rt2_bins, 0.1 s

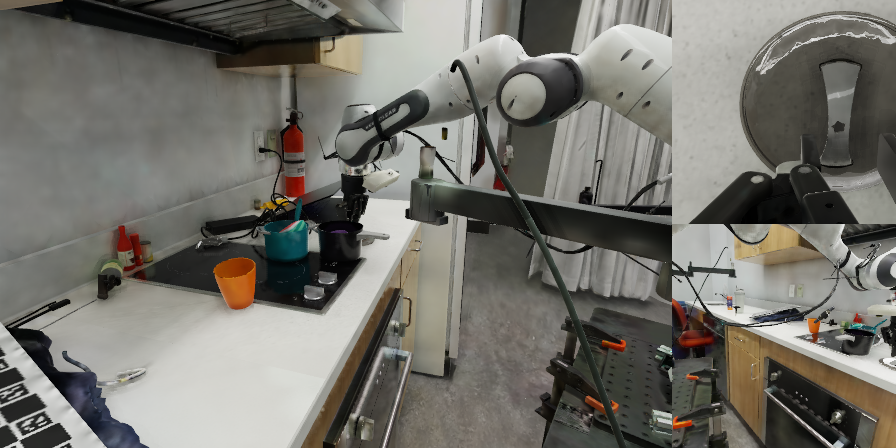R 794 -128 36, 11 -7 -99, -6 100 -7, 36. Camera 152 751 371, 60 -75 -28, -78 -62 0

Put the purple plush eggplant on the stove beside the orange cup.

0 125 136 143 130 131 127 59
